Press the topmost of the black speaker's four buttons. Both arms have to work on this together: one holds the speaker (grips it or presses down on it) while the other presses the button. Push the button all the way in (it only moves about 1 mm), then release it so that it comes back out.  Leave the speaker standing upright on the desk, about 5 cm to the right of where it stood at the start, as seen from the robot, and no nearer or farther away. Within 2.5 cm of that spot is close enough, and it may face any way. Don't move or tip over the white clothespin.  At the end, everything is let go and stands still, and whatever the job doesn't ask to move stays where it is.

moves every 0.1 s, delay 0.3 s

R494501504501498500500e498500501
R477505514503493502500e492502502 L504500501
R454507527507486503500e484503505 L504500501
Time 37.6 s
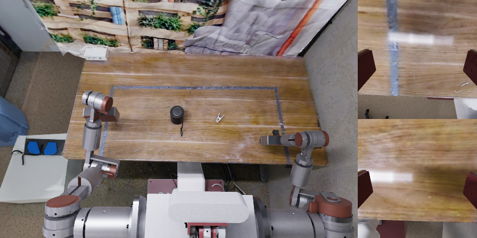C568 R620795337498596528600502498084e636781263 L407789359500600503600500503084e401767298

R431507537510481505500e477503508 L503501500
R411505540512477506500e472503511 L502501500
R396501539514474507500e468502512 L502500500
R386496533516474507500e467501511
R382491524517475508500e467500511
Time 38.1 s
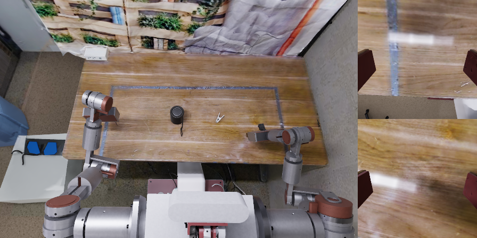C568 R598796350487591538598506520084e630782266 L407789359500600503600500503084e401767298

R385487514516476508500e469499510
R395486506515479507500e471498509
R411487499513483506500e476498507
R433490495510488505500e482498504
R461494496505493503500e489499502
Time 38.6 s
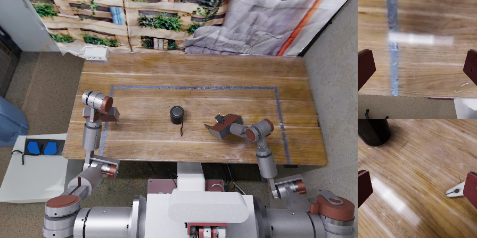C568 R541791365455574551578504563084e614782272 L407789359500600503600500503084e401767298

R485500498501497501500e495500500
R496502499
R499503499
R499503499
R499503499
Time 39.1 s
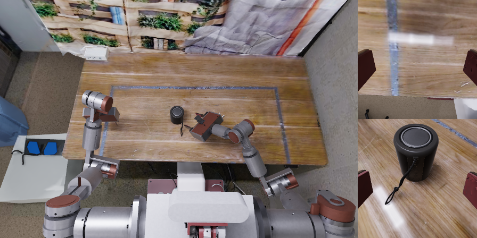C568 R517787364443565551567499575084e607781275 L407789359500600503600500503084e401767298

R499503499
R500502499
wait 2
L504501502e501499501
L514501508500499499500e505497505
L527501515500498499500e510494510
L541501520500497499500e514491514
L552501523500497499500e518489518
L562500524501496499500e521486520
L569499523501495499500e524483522
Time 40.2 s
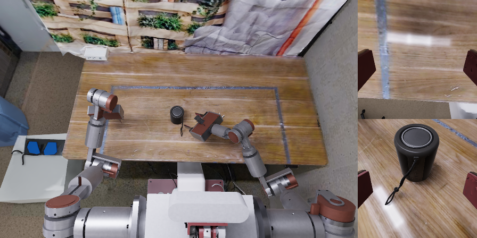C568 R517787364443565551567499575084e607781275 L415789363501600503600499506084e404766301

L573499521501494499500e527480523
L575498518501493500500e528478523
L573498514501493501500e529476522
L569498510502493502500e529475520
L564498507503492502500e528475517
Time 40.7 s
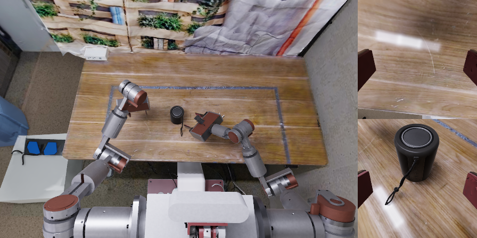C568 R517787364443565551567499575084e607781275 L449790375502600504598497517084e415757311

L557499505504492503500e527476515
L548499504504492503500e525477513
L540499503504492502500e521479510
L531499502503494502500e517482508
L522499501502496502500e513487505
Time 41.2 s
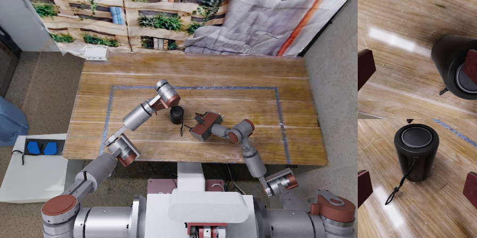C568 R517787364443565551567499575084e607781275 L483790379497600509594500533084e430745321

L512499501502497501500e508493503
L504499500e502498501
hold
hold
hold
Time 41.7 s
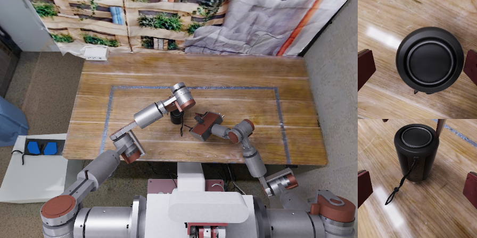C568 R517787364443565551567499575084e607781275 L495790380493599513591501541084e437738324

hold
R497505502500500500460 L504503500
R494510504501500500460 L508505500
R494512505500500500460 L509505500
R496509504500500500460 L507503500
R496508504500500500463 L503505500
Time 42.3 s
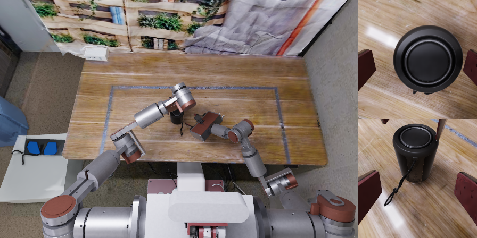C568 R516788365443564551567499575058e607781274 L496790380493599513591501542084e438738324

R495509504500500500480 L501507500
R495509503 L500507500
R496508503 L500507500
R497506503 L500506500
R497506502 L500505500
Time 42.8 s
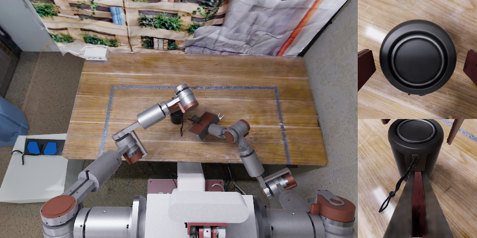C568 R513793367443564551567499575000e606781274 L498792380494599513591500542084e440738323

R497506502 L500505500
R497505503 L500505500
R497505502 L500504500
R498504501 L500503500
R498504501 L500503500
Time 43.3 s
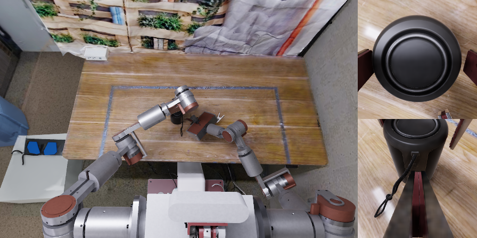C568 R512796368443564551567499575000e605781274 L499795380494599513591500542084e440739323

R498504502 L500503500
R498503502 L500503500
R499502501 L500503500
R499501500
R499502500 L500501500
